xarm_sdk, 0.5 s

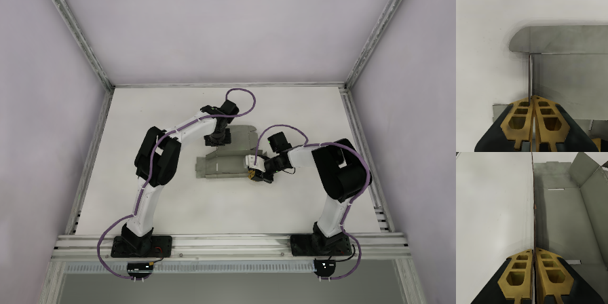R 265 -80 15, -2 69 -72, 100 2 -1, 1. L 397 51 53, 24 3 -97, 3 -100 -3, 1. Camera -157 11 955, 49 0 -87, -1 -100 0
right.set_servo_cartesian([265.3, -79.9, 15.0, -179.1, -43.9, 90.7])
right.set_gripper_position(13)
left.set_servo_cartesian([396.6, 51.3, 52.9, -178.5, -14.1, 1.2])
left.set_gripper_position(8)

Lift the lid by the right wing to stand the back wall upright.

right.set_servo_cartesian([265.1, -79.9, 15.0, -179.0, -43.9, 90.6])
right.set_gripper_position(0)
left.set_servo_cartesian([388.4, 49.6, 48.2, -178.9, -12.5, 1.2])
left.set_gripper_position(0)
